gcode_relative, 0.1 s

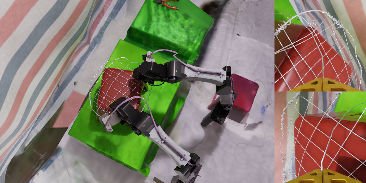R 465 -40 317, 71 10 -70, -64 -33 -70, 1. L 472 146 329, 73 -8 -68, 62 -33 71, 0. Camera 212 365 1583, 15 -26 -95, -86 -50 0

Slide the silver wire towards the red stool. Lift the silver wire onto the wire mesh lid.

T1 G91 G1 X-0.9 Y-0.1 Z0.1 A-0.2 B-0.1 C0.0 S26.0
T2 G91 G1 X-0.3 Y-0.1 Z0.2 A0.0 B0.0 C0.0 S26.0
